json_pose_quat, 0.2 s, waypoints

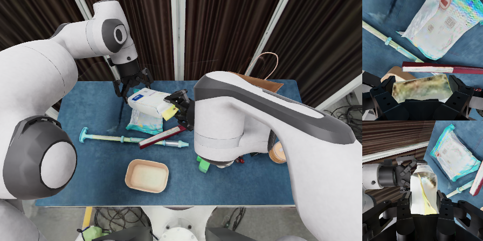R 479 21 303, 49 69 -54, -53 -25 -81, 38. L 576 156 191, -47 -17 -87, 56 -82 -14, 85. Camera 175 -19 872, 41 1 -91, 2 -100 -1
{"right": {"position": [0.479, 0.021, 0.303], "rotation": [0.476, -0.786, 0.387, -0.077], "gripper": 0.038}, "left": {"position": [0.576, 0.156, 0.191], "rotation": [0.009, 0.918, 0.303, -0.257], "gripper": 0.085}}

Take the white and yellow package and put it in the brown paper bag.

{"right": {"position": [0.479, 0.021, 0.304], "rotation": [0.473, -0.787, 0.389, -0.076], "gripper": 0.025}, "left": {"position": [0.616, 0.182, 0.199], "rotation": [0.011, 0.918, 0.310, -0.249]}}
